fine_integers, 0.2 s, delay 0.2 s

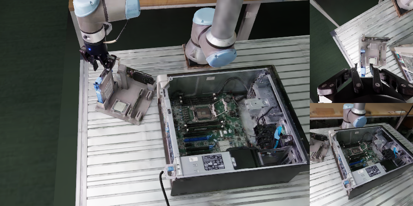R 197 -447 192, -1 0 -100, 48 88 0, 45. Camera 943 -330 1055, -55 6 -83, 11 99 0
19736,-44689,19190,-7813,-30366,48,4515

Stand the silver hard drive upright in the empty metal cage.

19684,-44680,14393,-7552,-30433,51,4459
